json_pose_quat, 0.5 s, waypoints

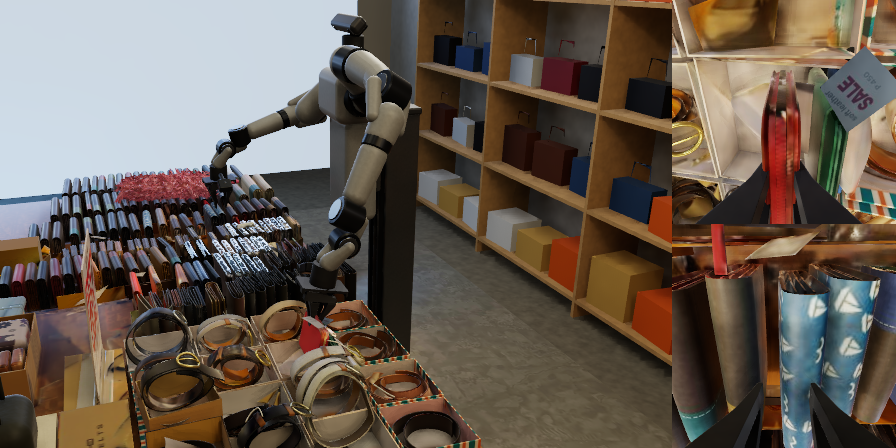R 353 -388 106, 0 1 -100, 100 5 0, 29. L 299 520 121, 22 0 -98, -98 2 -22, 11. Base. Camera 667 1793 830, -29 -89 -34, -95 31 0
{"right": {"position": [0.353, -0.388, 0.106], "rotation": [0.004, -0.688, -0.726, -0.002], "gripper": 0.029}, "left": {"position": [0.299, 0.520, 0.121], "rotation": [0.079, -0.696, 0.709, -0.076], "gripper": 0.011}, "base": [0.000, 0.000, 0.000]}

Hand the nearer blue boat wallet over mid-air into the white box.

{"right": {"position": [0.354, -0.390, 0.078], "rotation": [0.000, -0.686, -0.728, -0.001]}, "left": {"position": [0.298, 0.519, 0.081], "rotation": [0.070, -0.698, 0.709, -0.073], "gripper": 0.000}, "base": [0.000, 0.000, 0.002]}
